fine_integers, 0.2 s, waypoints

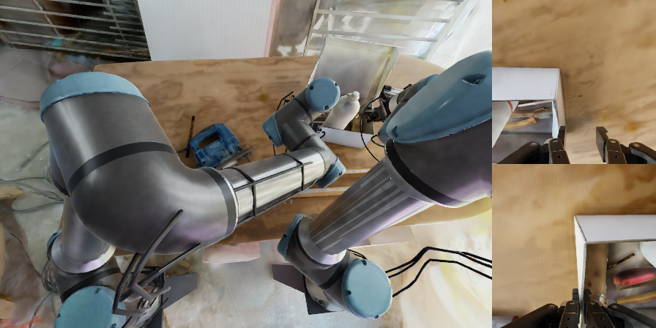R 534 -564 78, 36 -11 -93, 31 95 0, 7. L 564 -278 119, 51 -15 -85, 28 96 0, 41. Camera 78 -9 766, 40 -7 -91, -9 -100 4
53409,-56426,7849,4289,27245,-777,688,56405,-27768,11898,3662,25618,-1077,4054

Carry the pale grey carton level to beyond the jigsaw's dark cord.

53302,-56427,7580,4326,27300,-767,0,56549,-29771,11150,3659,25625,-1054,3954
